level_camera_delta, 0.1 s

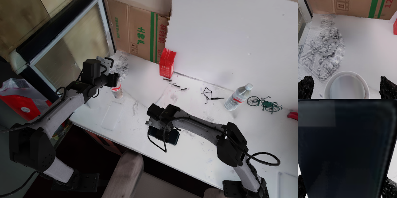R 91 845 252, 1 100 -1, 39 0 92, 80. L -187 652 502, 25 59 77, 95 1 -32, 74. Camera 871, 1 88 48, 100 -1 0

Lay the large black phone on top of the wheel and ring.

R500500500500500500513 L500500500500500500460
